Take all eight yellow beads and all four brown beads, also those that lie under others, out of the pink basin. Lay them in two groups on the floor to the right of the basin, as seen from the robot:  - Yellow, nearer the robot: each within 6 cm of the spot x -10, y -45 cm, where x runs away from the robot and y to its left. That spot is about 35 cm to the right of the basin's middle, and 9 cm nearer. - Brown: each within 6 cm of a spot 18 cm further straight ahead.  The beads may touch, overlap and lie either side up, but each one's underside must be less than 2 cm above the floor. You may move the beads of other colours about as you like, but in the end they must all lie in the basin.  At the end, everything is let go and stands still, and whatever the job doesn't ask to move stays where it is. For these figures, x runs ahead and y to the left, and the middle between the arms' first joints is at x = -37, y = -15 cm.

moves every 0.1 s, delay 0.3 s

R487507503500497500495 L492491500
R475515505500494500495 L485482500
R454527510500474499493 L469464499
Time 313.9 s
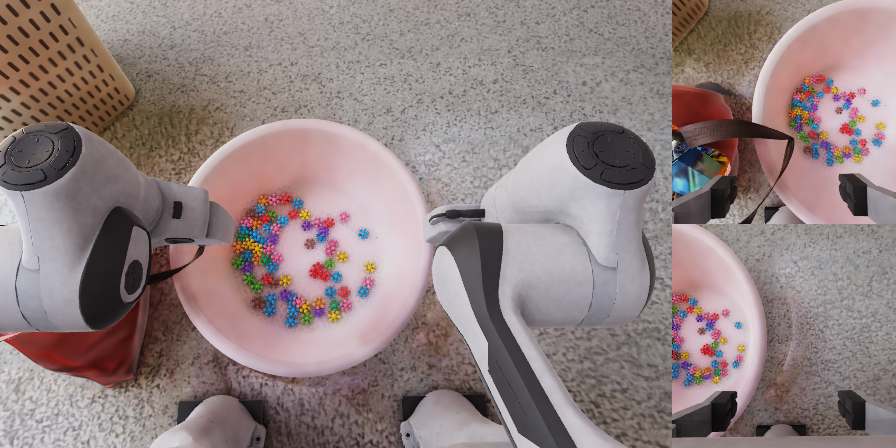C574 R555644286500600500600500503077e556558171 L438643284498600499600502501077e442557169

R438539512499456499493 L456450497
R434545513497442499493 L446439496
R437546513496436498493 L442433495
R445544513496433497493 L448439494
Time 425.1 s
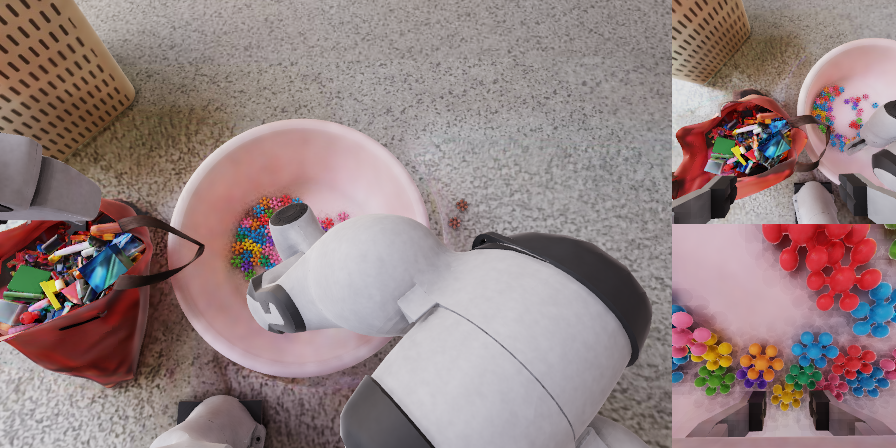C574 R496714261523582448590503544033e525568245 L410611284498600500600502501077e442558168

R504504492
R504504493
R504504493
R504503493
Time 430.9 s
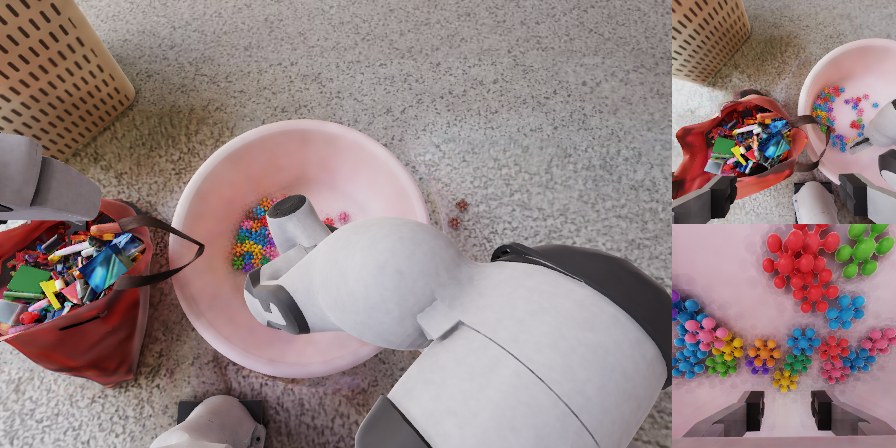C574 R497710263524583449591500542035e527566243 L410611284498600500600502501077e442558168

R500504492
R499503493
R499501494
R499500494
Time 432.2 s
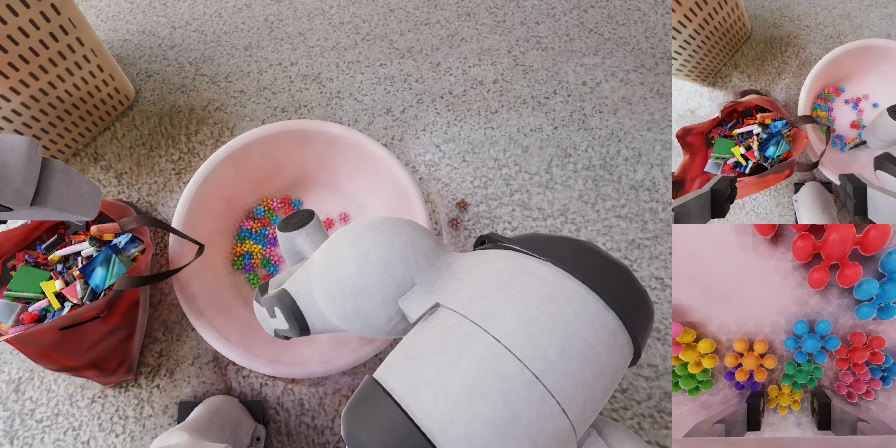C574 R499715259523582448592500540035e525568245 L410611284498600500600502501077e442558168

hold
R502499500
R502499501
R502499501
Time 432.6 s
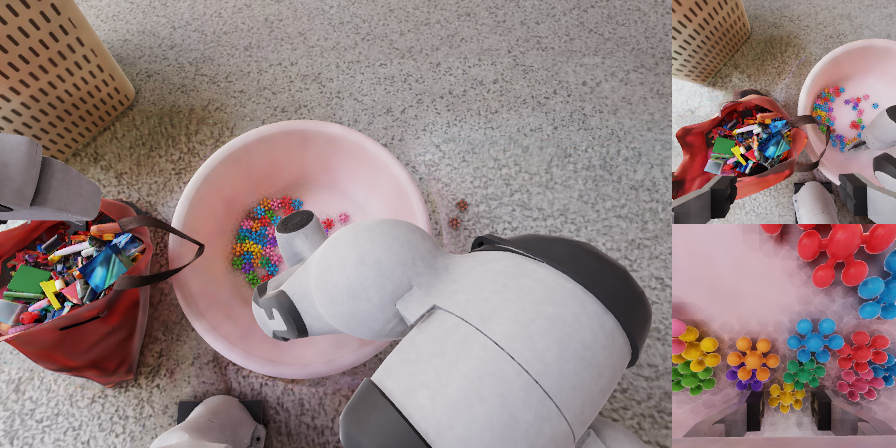C574 R498715258522582448592500540035e525568245 L410611284498600500600502501077e442558168

R502499501
R502499501
R502499501500500500495
R502499501500500500495
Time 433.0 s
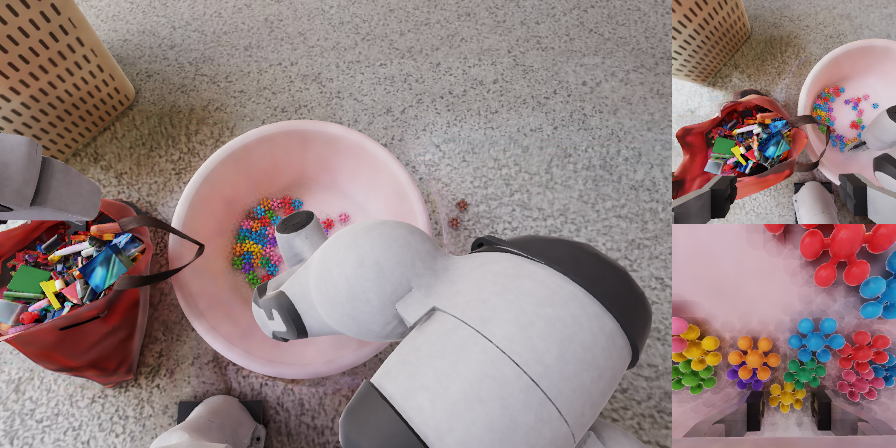C574 R498715258522583448592501540035e525568245 L410611284498600500600502501077e442558168

R501499501500500500493
R499499501500500500493
R499494502500500500493
R498488503500500500493
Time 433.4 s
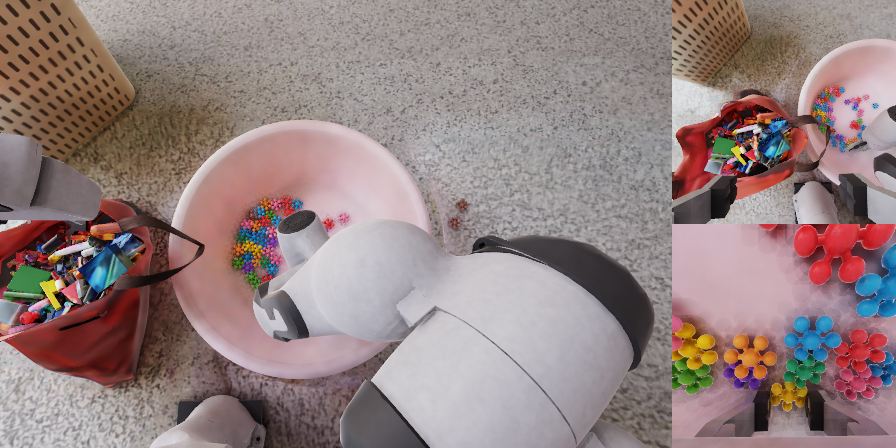C574 R499715258522583448592501540027e525568244 L410611284498600500600502501077e442558168

R495477511500500500495
R493466518499500500495
R499449521506497503506
R505435523514493506500
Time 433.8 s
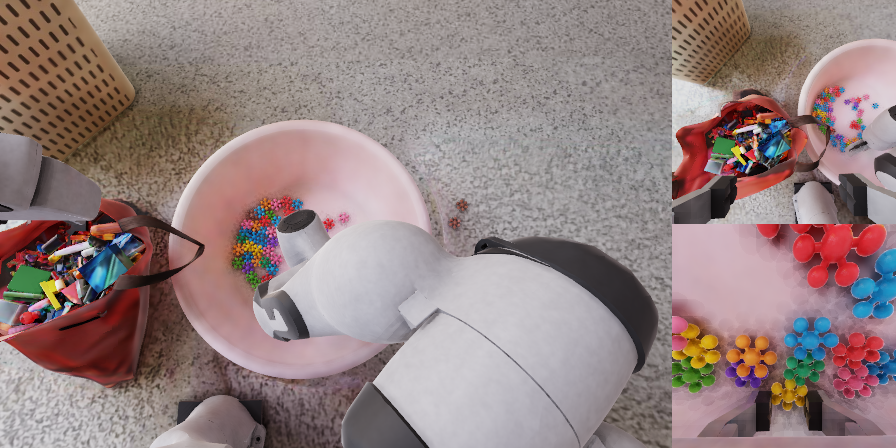C574 R499714259522583449592501540024e526567243 L410611284498600500600502501077e442558168

R518426515523489511500
R532421504530485513500
R541420496534484516500
R546421491535484517500
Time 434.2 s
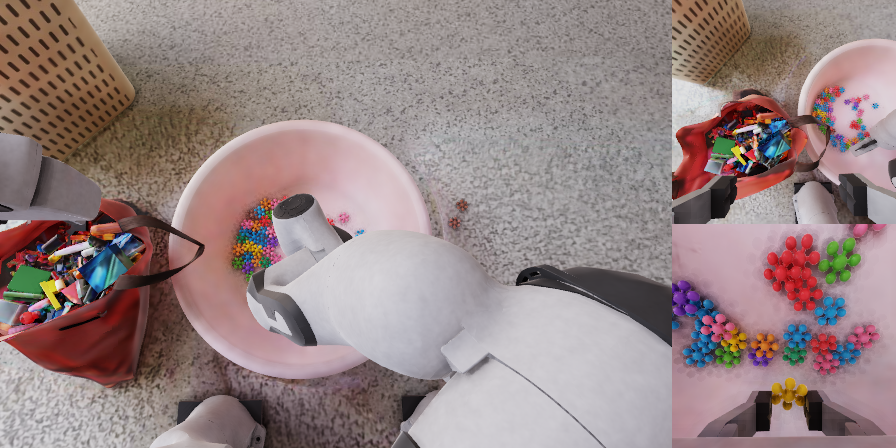C574 R497702265519587455590503542024e533561234 L410611284498600500600502501077e442558168

R543432490528488514500
R538443492522491510500
R527464496515495505500
R518481500509497501500
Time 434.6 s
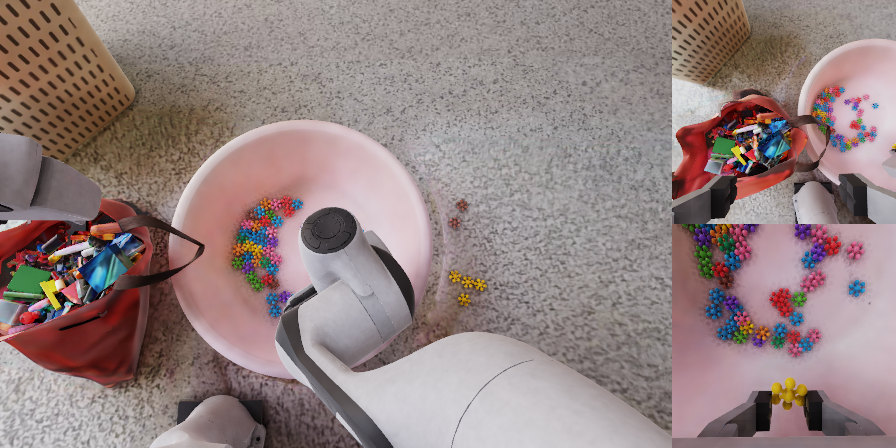C574 R504681266506598484583504556024e552552205 L410611284498600500600502501077e442558168

R512493502504499498500
R509499505501499496500
R507500507500499495500
R507500507500500495500
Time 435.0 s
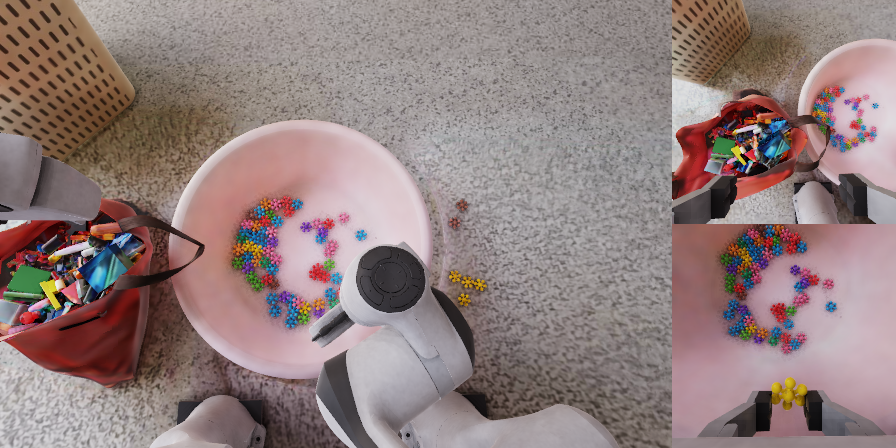C574 R511669263496600500579503561024e569556181 L410611284498600500600502501077e442558168

R505500506499500496500
R503500505
R500499504
R498499503
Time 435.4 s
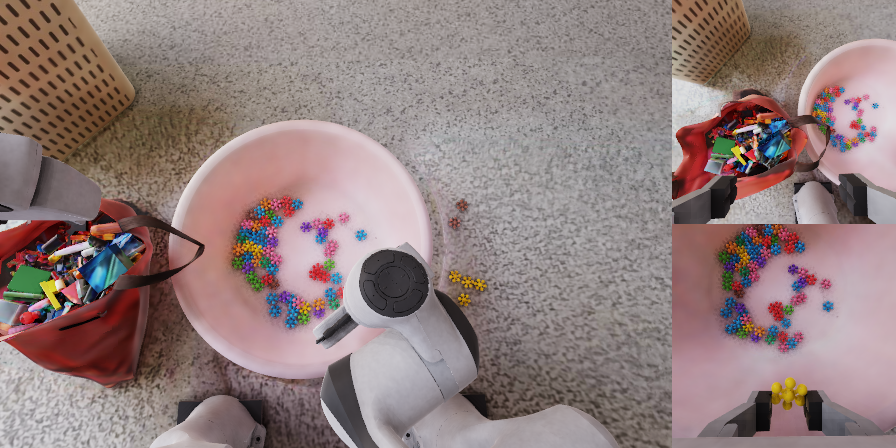C574 R513669264498600501579501562024e570556180 L410611284498600500600502501077e442558168

R497500502
R497501501
R498501500
R499501500
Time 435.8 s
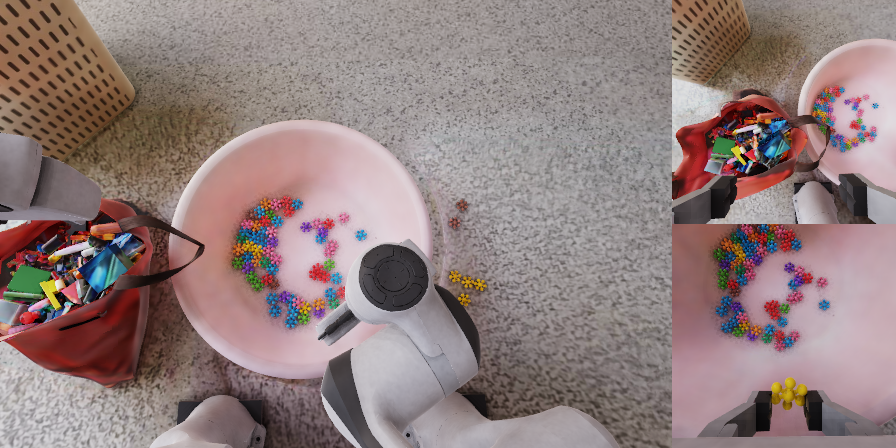C574 R513669265500600500579500562024e569556180 L410611284498600500600502501077e442558168

hold
hold
hold
hold
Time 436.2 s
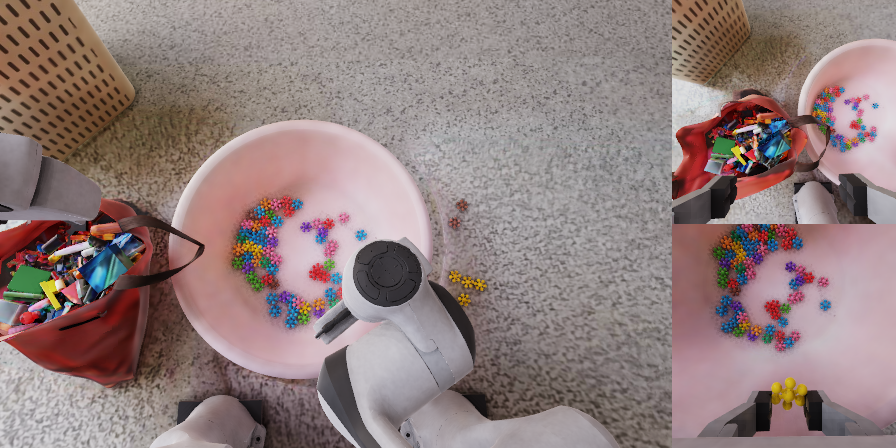C574 R513669265501600499578500562024e568555182 L410611284498600500600502501077e442558168

R508493509502501499500
R516487519502501498500
R548487525502497496500
R576490527500493495500
R598496521496487496500
R608500514492484497500
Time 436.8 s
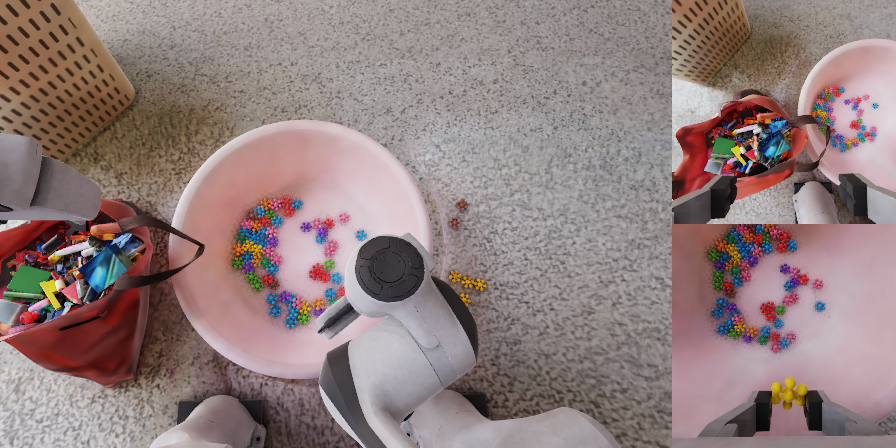C574 R515668268502600501579498561024e567555181 L410611284498600500600502501077e442558168

R607509506489482500500
R603517501487482502500e502495520
R590540495489485505500e504489545
R579560492490488506500
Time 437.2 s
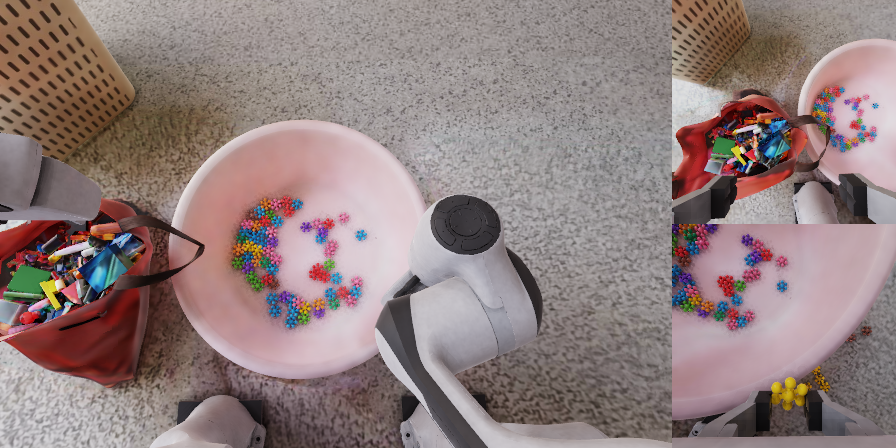C574 R543668277509599496572496569024e565555181 L410611284498600500600502501077e442558168

R557584487493492508500
R541601482496494509500
R523599479498495509500
R512590477499497509500
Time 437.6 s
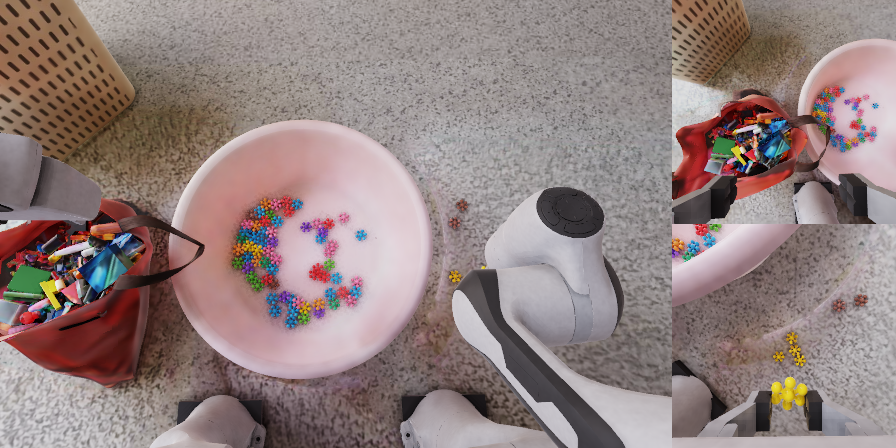C574 R574679275504599489563506578024e565553193 L410611284498600500600502501077e442558168

R505569482500497506500e477526616
R500554487501496504500e485529591
R497541491502497503500e494526567
R499533492502497502500e503523551
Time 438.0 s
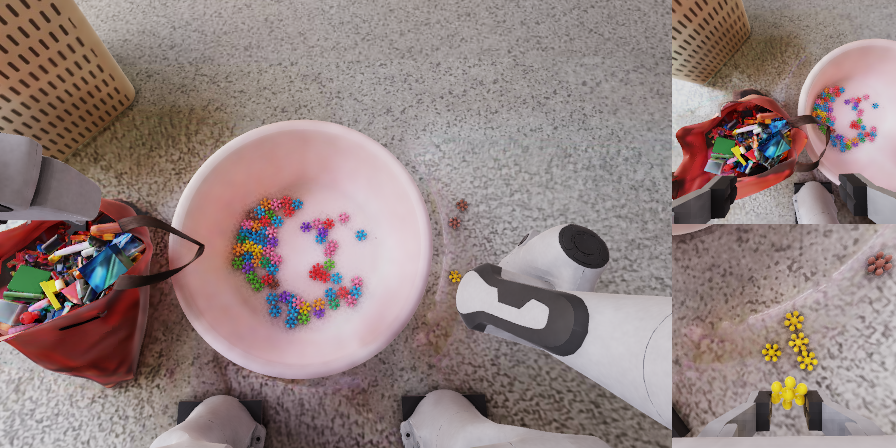C574 R580702270494599487561514578024e563553221 L410611284498600500600502501077e442558168

R503524493
R505516496
R506508499501499499514
R505502501502499499508
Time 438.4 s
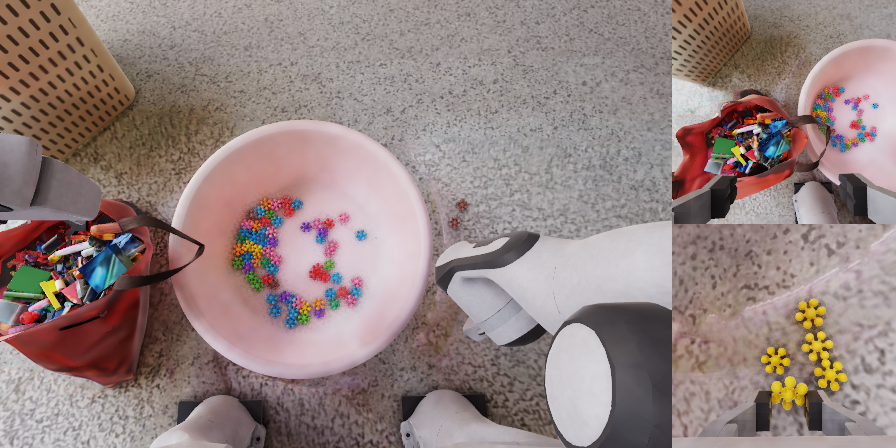C574 R578714267491599488559515580024e559559241 L410611284498600500600502501077e442558168

R505490503
R506479505502499498495
R505457511503496501507
R499435515504494504500
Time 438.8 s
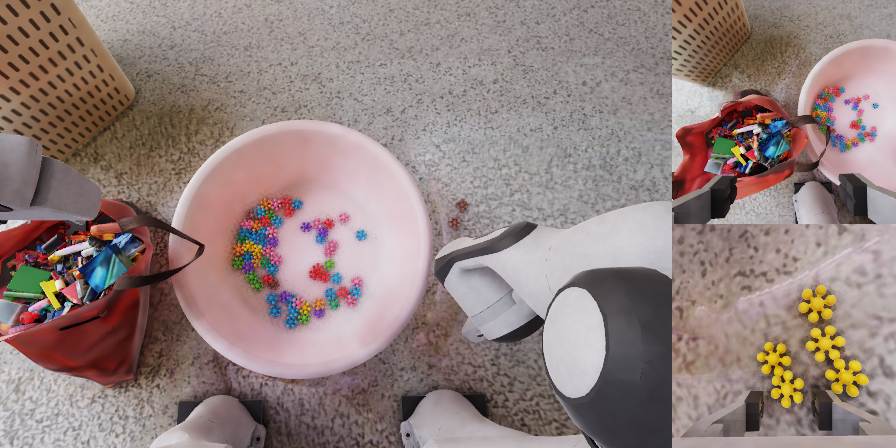C574 R578717266490599487558516579031e561562245 L410611284498600500600502501077e442558168

R484409520507486511500e518462354
R471390521509479517500e523471329
R451382519510471519500e522486327
R436383519511466519500
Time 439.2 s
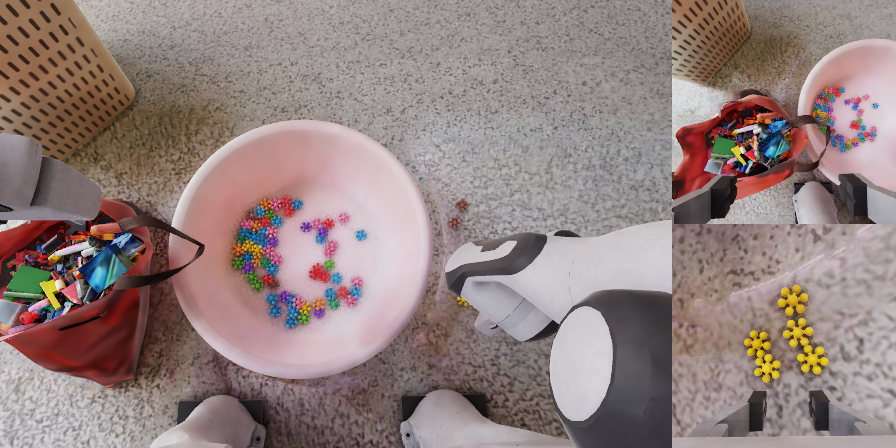C574 R583710271493599484554517582032e561558236 L410611284498600500600502501077e442558168

R415404513509460514500
R401428507505456508500
R391458501502453500500
R387479498500451496500
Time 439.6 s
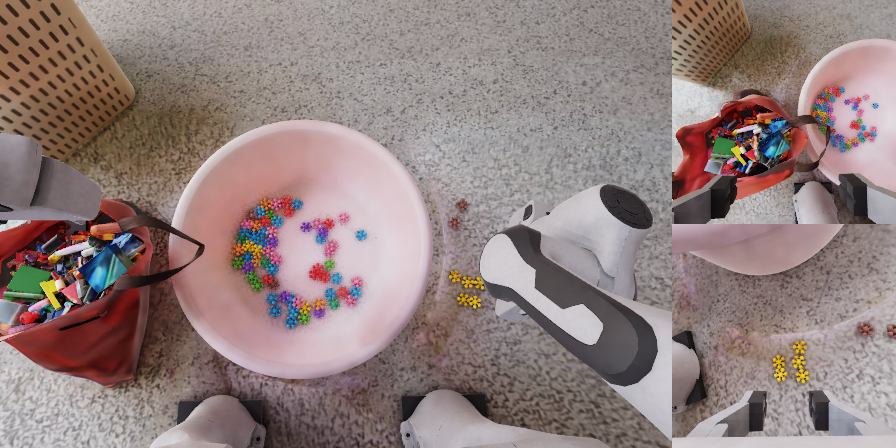C574 R573679278482597485528520594032e566552199 L410611284498600500600502501077e442558168

R386496496499452496500
R386506496498454497500
R388518498496458500500
R390527502495460502500
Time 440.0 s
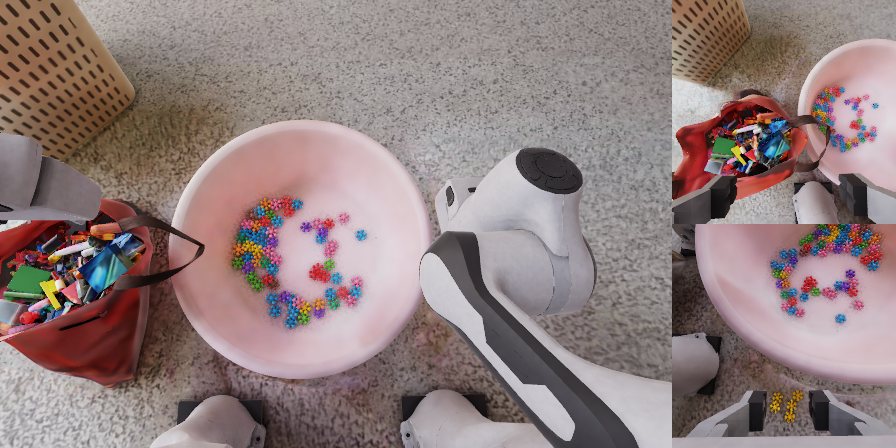C574 R542664279491598482484516597032e568554187 L410611284498600500600502501077e442558168

R393540507495466503500
R395550509495472503500
R399561511495482503500
R402568512495489503500
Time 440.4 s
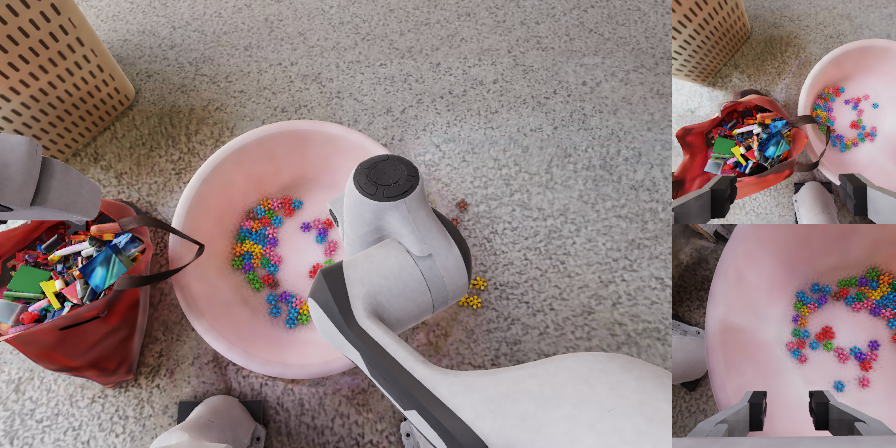C574 R506667276503598480443518580032e558552203 L410611284498600500600502501077e442558168

R417565512496494503500
R431559512497497503500
R451545510497498503500
R464531508498499503500
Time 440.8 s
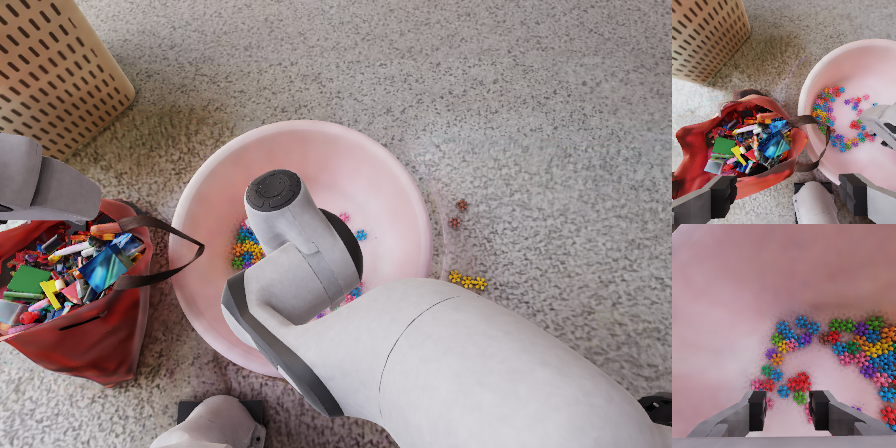C574 R481682277505597478432520571032e540554221 L410611284498600500600502501077e442558168

R477514506499499504500
R485502504500499504500
R490496501501499504500
R492494499501499504500
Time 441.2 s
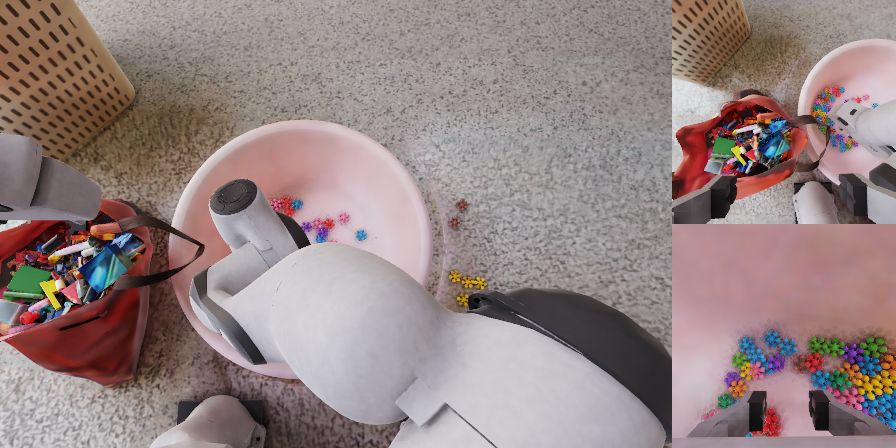C574 R467697279507597475431522569032e524563234 L410611284498600500600502501077e442558168

R494494498500499504500
R494494498500499504500
R495494498500499503500
R498495499
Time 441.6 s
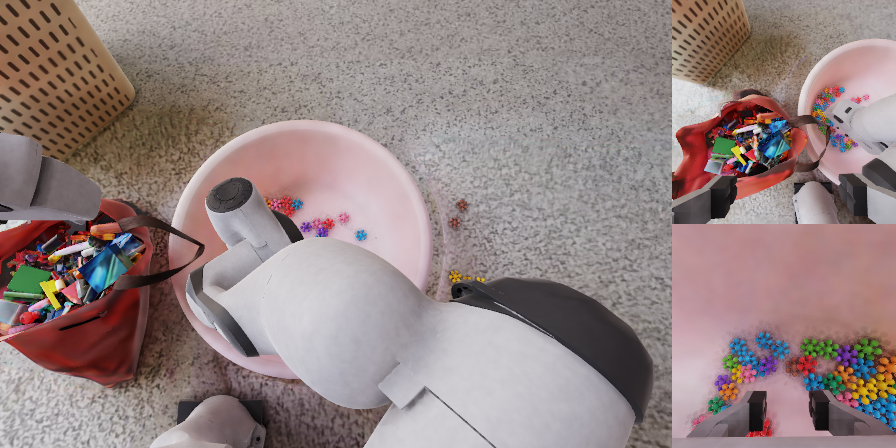C574 R466699280506597475431522569032e522564235 L410611284498600500600502501077e442558168

R500495500
R502496500
R503497500
R503499499
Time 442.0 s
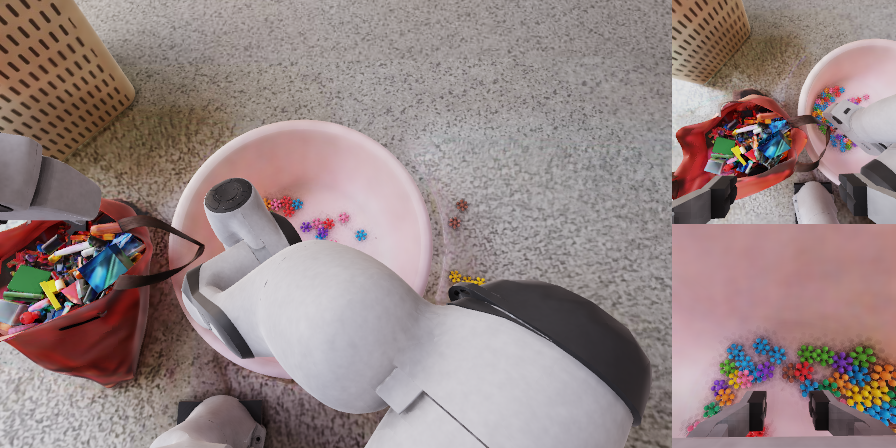C574 R464698280504597475430521568032e521564235 L410611284498600500600502501077e442558168

R503500498
R503501497
R502501497
R502500498
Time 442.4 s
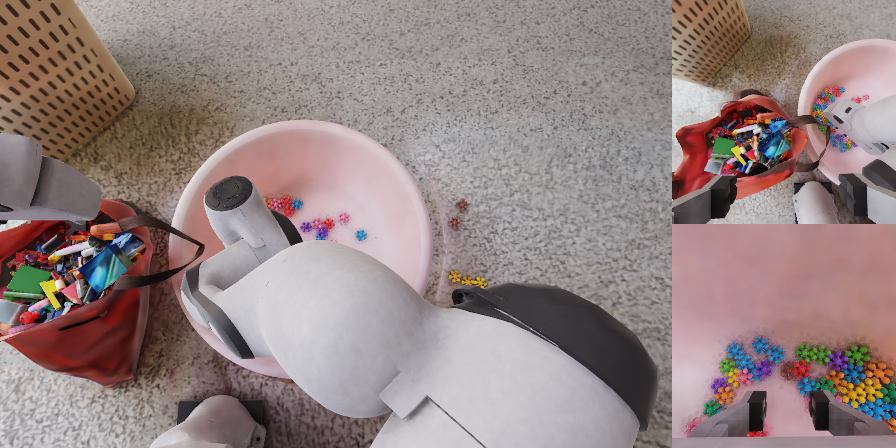C574 R464697280503597475430520568032e522564234 L410611284498600500600502501077e442558168

hold
hold
hold
hold
hold
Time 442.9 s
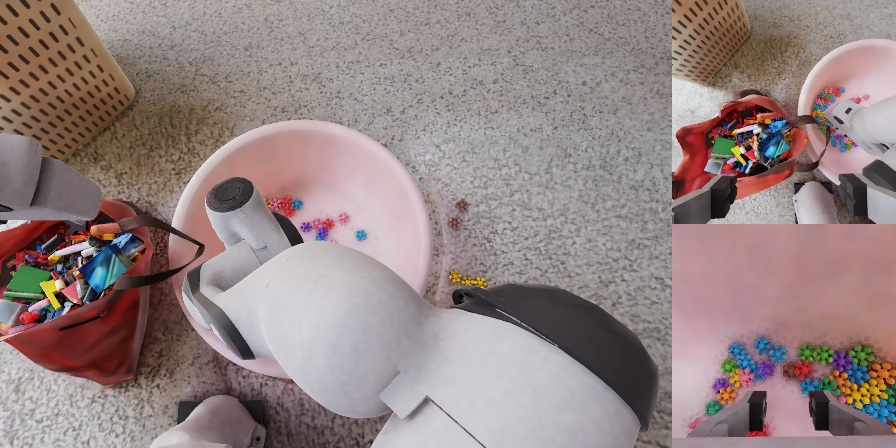C574 R464697280503597475430520568032e522564234 L410611284498600500600502501077e442558168

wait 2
R500510495500500500495
R500519490500500500495
R500532487501500500493
R498542486501500500493
R496544490501500500493
R495543495500500500494
R494536500500500500495
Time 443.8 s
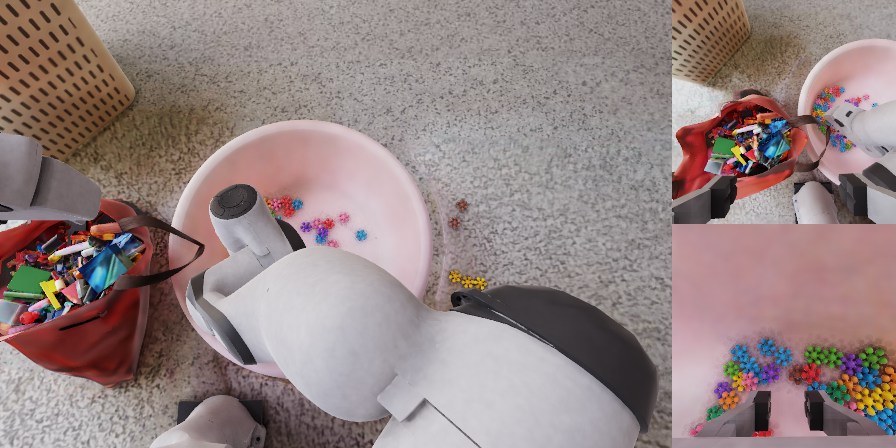C574 R465700277503597475430520568020e521564234 L410611284498600500600502501077e442558168

R494530503500500501495
R492524504501500501496
R491520505501500501495
R490518505
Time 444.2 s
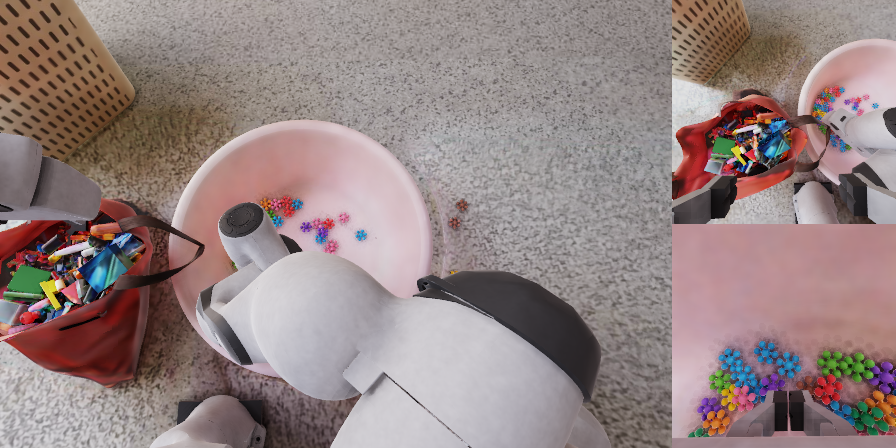C574 R467709274504597475430521569004e517568237 L410611284498600500600502501077e442558168

R490517505
R490515505
R490513505
R490512505
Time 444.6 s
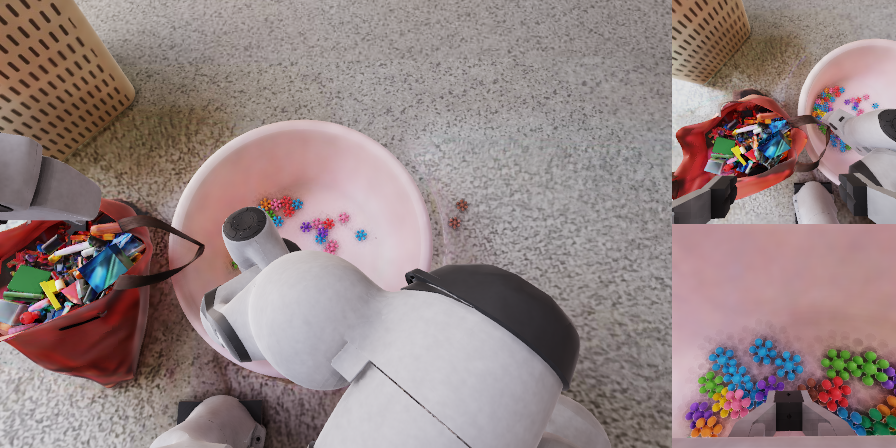C574 R467712274504597476430520569000e515569238 L410611284498600500600502501077e442558168

R490512505
R491511505
R494509504
R497506503
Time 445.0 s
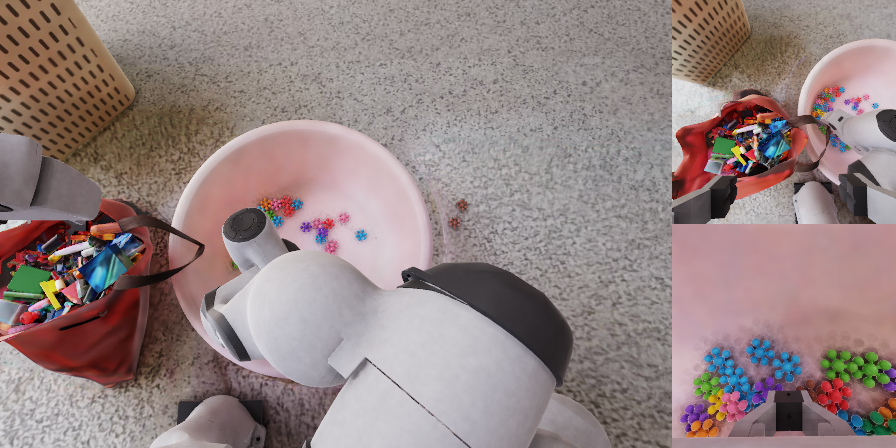C574 R466713274504597476430520569000e515570239 L410611284498600500600502501077e442558168

R500506501
R502506500
R502506500
R502506500
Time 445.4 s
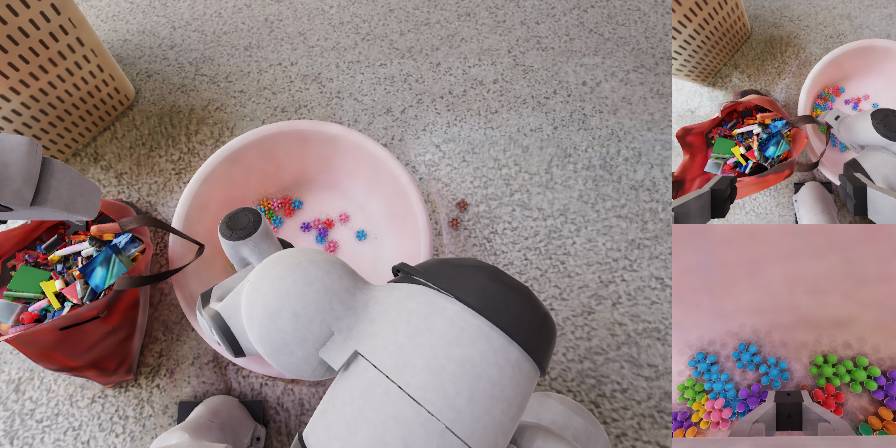C574 R464714275503597476430519569000e513571240 L410611284498600500600502501077e442558168

R502506500
R502506500
R502506500
R502506500
R502506500
R504506501
R505505503
R509506508
R513506512
R516506517
R519507520
R521506524
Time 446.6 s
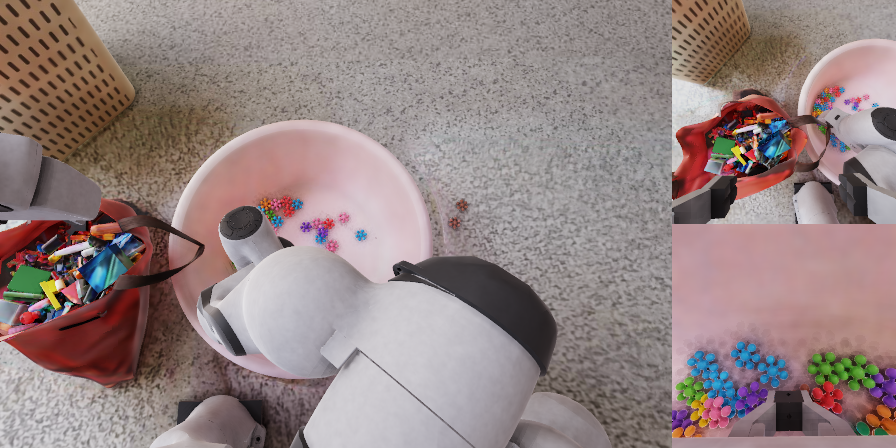C574 R464714276503597476430519569000e514572240 L410611284498600500600502501077e442558168

R523506527
R521505524
R519505519498499498500
R513501511498499498500
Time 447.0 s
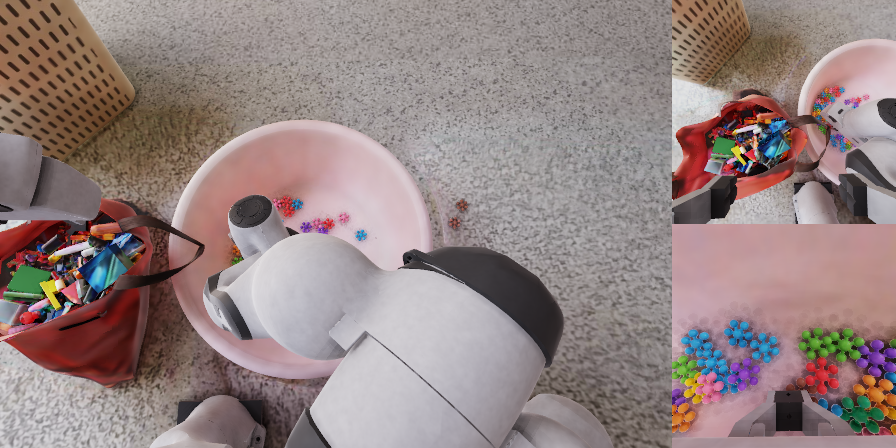C574 R467715281501597477430518569000e515572243 L410611284498600500600502501077e442558168

R509500505499499498500
R506492501499499498500
R500500500500500500500
hold
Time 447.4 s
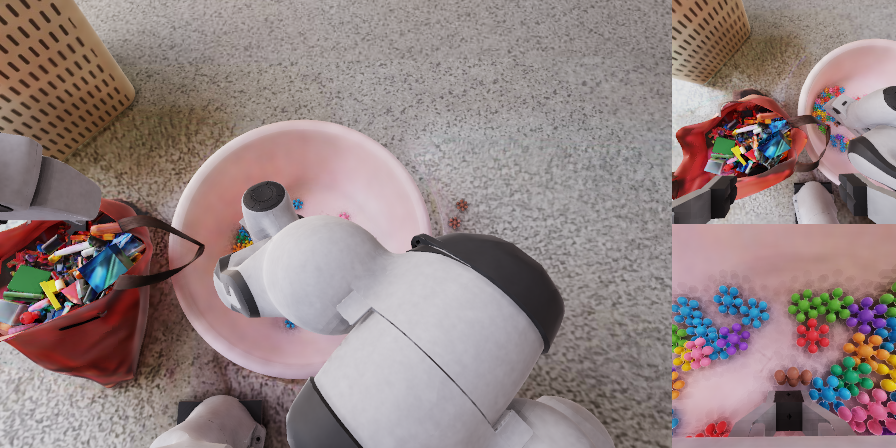C574 R471717287501597476430518570000e515574246 L410611284498600500600502501077e442558168

hold
hold
R500494500
R500488500
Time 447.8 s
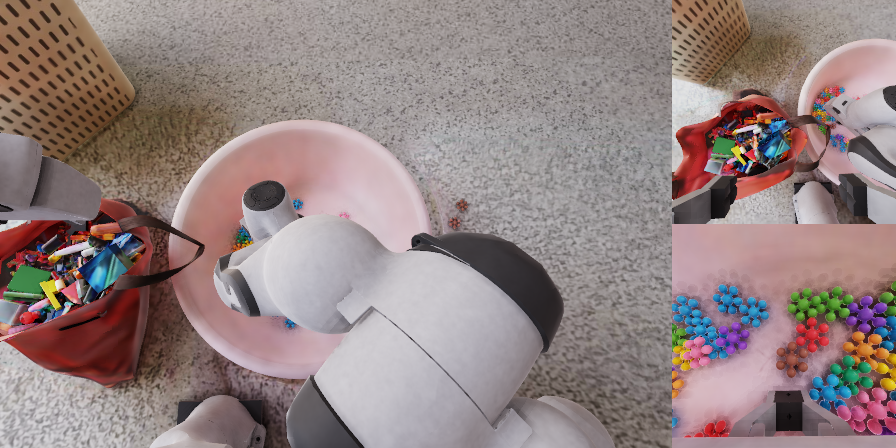C574 R471717287501597476430518570000e515574246 L410611284498600500600502501077e442558168

R500476501504511500500
R500464501508522499500
R502458501512536497537
R505454498515544495537
R508455493515544494527
R509459491514540494505
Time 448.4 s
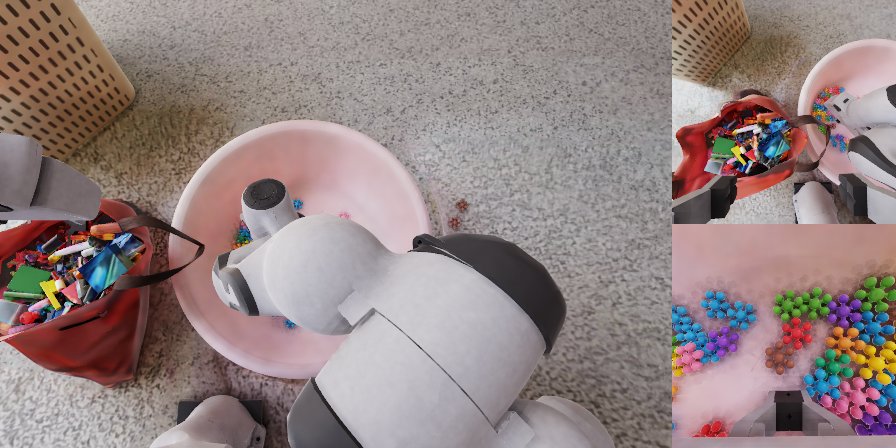C574 R469715290498598480439515578005e516573244 L410611284498600500600502501077e442558168

R510464491510528495500
R511469493507519496500
R512476493504511498500
R512481493502506499500
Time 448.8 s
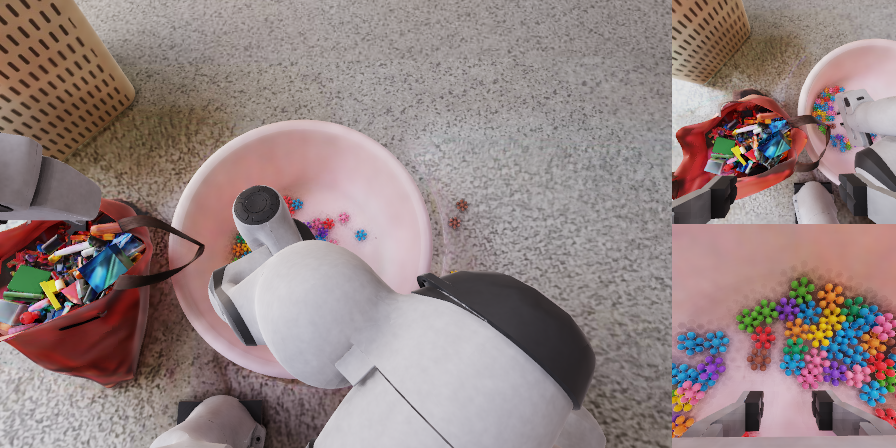C574 R468706292498600495477505597036e516568236 L410611284498600500600502501077e442558168

R512484491501504499500
R511486490
R510486490
R509486490
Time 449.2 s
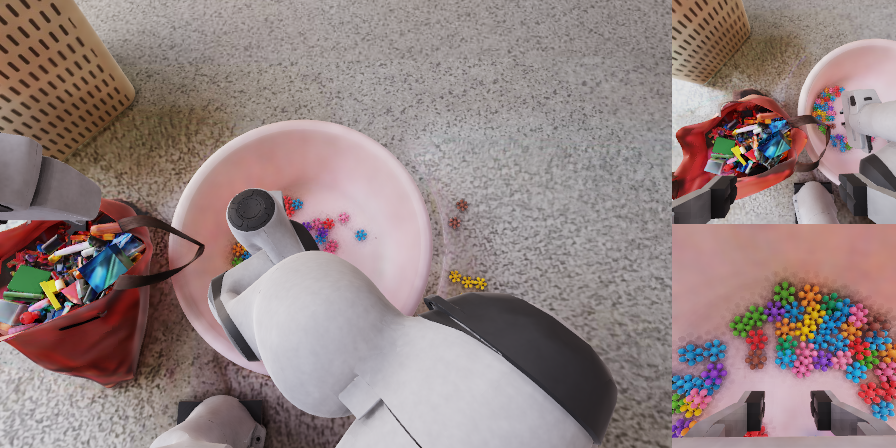C574 R468703293499600499488501599035e516566233 L410611284498600500600502501077e442558168

R508486490
R505487492
R502490495
R500494498
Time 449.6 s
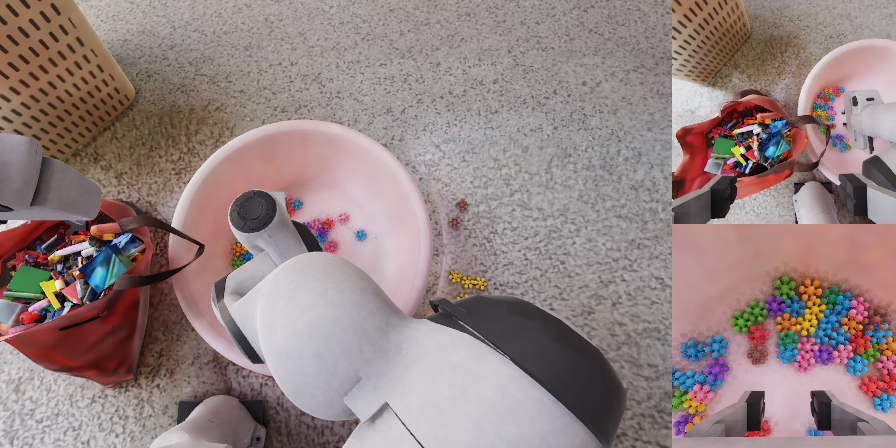C574 R470702292500600499490501599035e517565232 L410611284498600500600502501077e442558168

R499498501
R499502502
R499503502
R498503502
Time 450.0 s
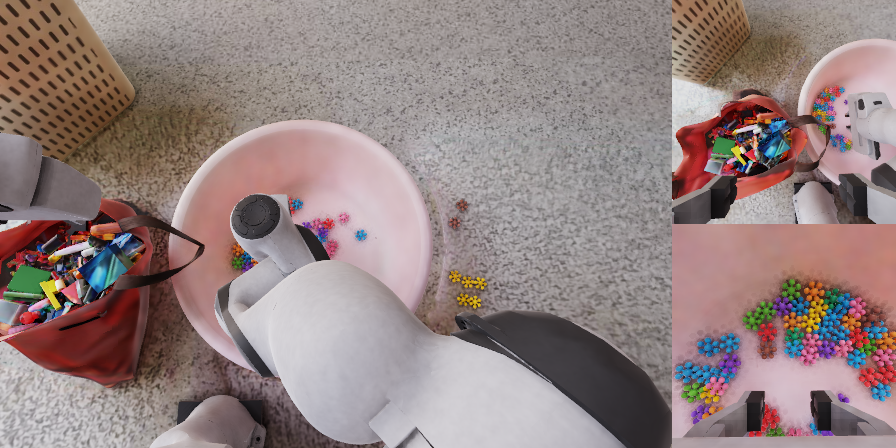C574 R471699290499600500491500600035e521563230 L410611284498600500600502501077e442558168

R498503503
R498503503
R498503503
R498503503
